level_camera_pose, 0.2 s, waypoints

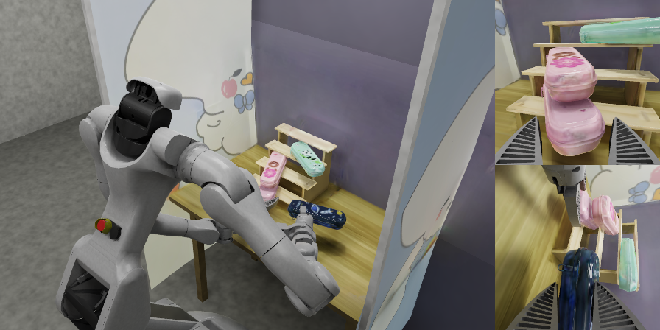R 205 1091 1262, 12 35 93, 4 -94 35, 47. L 75 1141 1440, 46 24 85, 88 2 -48, 96. Base. Camera 1215, 0 56 83, 100 0 0
R551773566512535593504406535047 L519785610546524585588502452096 B500500500

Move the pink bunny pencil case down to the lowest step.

R551773565512535593504406535036 L517784609546523586588501453098
